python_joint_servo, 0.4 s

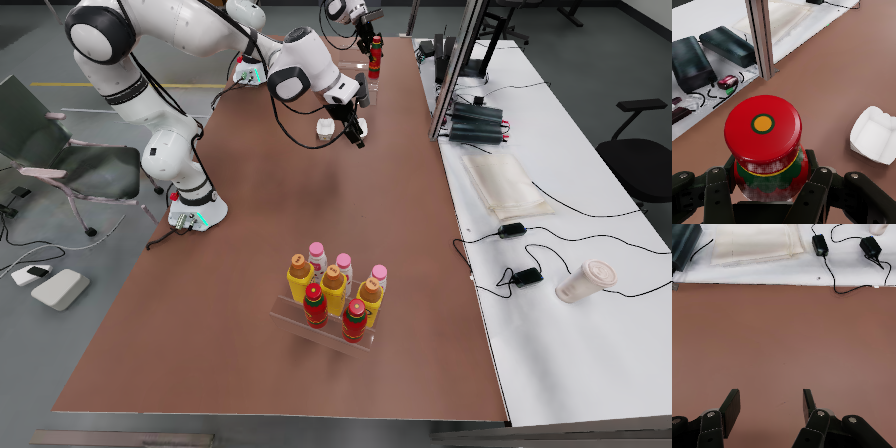R joints 1 -13 5 -136 2 152 3, 584 -461 332, 51 5 -86, 6 -100 -2, 62. L joints 46 35 -67 -121 14 171 32, 678 272 257, 46 -54 -71, -76 -65 -1, 58. Camera 534 -1246 930, -2 59 -80, 100 4 0
right.servo_j([0.021, -0.226, 0.079, -2.365, 0.028, 2.654, 0.044])
right.gripper.move(0.062)
left.servo_j([0.798, 0.612, -1.165, -2.110, 0.236, 2.990, 0.561])
left.gripper.move(0.058)

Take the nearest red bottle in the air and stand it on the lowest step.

right.servo_j([-0.126, -0.261, 0.149, -2.419, -0.170, 2.682, 0.371])
left.servo_j([0.826, 0.619, -1.156, -2.129, 0.234, 3.004, 0.570])
left.gripper.move(0.040)
